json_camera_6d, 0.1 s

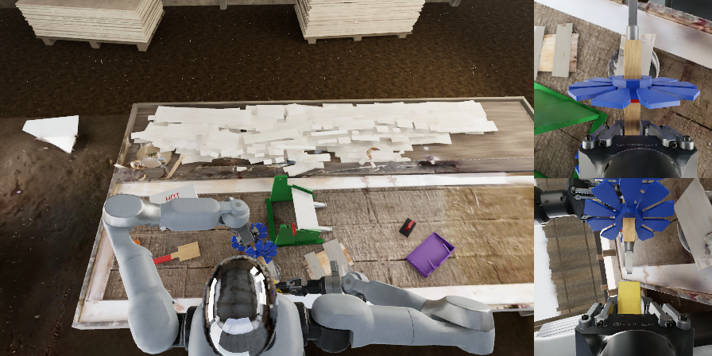R 31 410 1136, -96 12 27, 28 65 71, 32. L -55 287 1287, 21 55 81, -87 47 -10, 22. Camera 1412, 2 -55 -84
{"right": {"position": [0.031, 0.410, 1.136], "rotation": [0.084, -0.754, 0.652, 0.282, 0.646, 0.710], "gripper": 0.032}, "left": {"position": [-0.055, 0.287, 1.287], "rotation": [0.439, 0.684, -0.582, -0.874, 0.475, -0.102], "gripper": 0.022}}

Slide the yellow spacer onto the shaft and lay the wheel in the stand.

{"right": {"position": [0.028, 0.406, 1.142], "rotation": [0.085, -0.754, 0.652, 0.282, 0.646, 0.710], "gripper": 0.000}, "left": {"position": [-0.056, 0.287, 1.287], "rotation": [0.440, 0.684, -0.583, -0.874, 0.475, -0.103], "gripper": 0.000}}
